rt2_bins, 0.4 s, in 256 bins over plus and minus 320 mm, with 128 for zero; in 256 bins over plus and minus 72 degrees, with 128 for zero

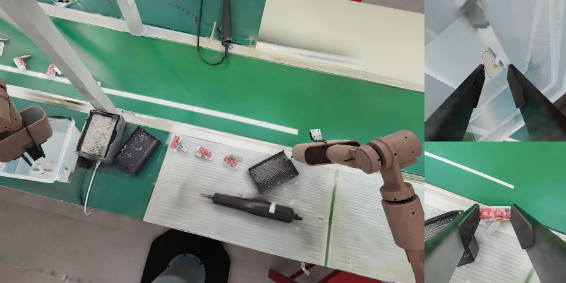R 566 -318 42, 32 12 -94, 35 -94 0, 43. L 342 480 74, -27 20 -94, -82 46 33, 34. Camera 267 -85 881, 29 7 -96, 23 -97 0

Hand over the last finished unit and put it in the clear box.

0 124 126 148 128 128 128 168 128 128 153 128 128 128 149
